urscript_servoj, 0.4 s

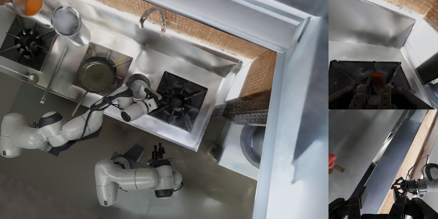R joints -55 81 -23 -114 81 54 34, 259 -489 -57, 84 50 23, -47 45 76, 54. L joints -66 61 28 -68 11 176 -73, 634 -392 194, 71 -43 -56, -21 -88 42, 23. Camera 470 -450 1383, 5 3 -100, 44 -90 0
servoj([-0.9659, 1.4082, -0.4066, -1.9933, 1.4074, 0.9494, 0.6012]) # right
rq_move(98) # right
servoj([-1.1580, 1.0588, 0.4969, -1.1850, 0.2000, 3.0738, -1.2758]) # left
rq_move(189) # left

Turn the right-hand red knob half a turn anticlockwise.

servoj([-1.0946, 1.5349, -0.2881, -2.0633, 1.7384, 1.1227, 1.1011]) # right
servoj([-1.1694, 1.0891, 0.5295, -1.1596, 0.1956, 3.0947, -1.3035]) # left
rq_move(255) # left
